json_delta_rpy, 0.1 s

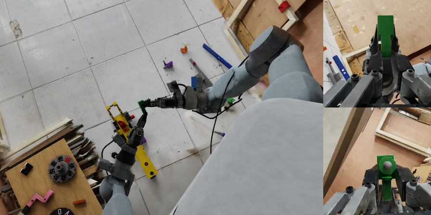R 372 -171 262, 65 72 25, 48 -13 -87, 21. L 346 -149 245, 21 -94 25, -48 12 87, 12. Camera 124 44 1181, 19 -26 -95, -80 -60 0

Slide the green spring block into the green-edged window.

{"right": {"position": {"x": 0.3, "y": 0.0, "z": 0.2}, "grip": 0.00}, "left": {"position": {"x": 0.5, "y": 0.5, "z": 0.4}, "grip": 0.00}}
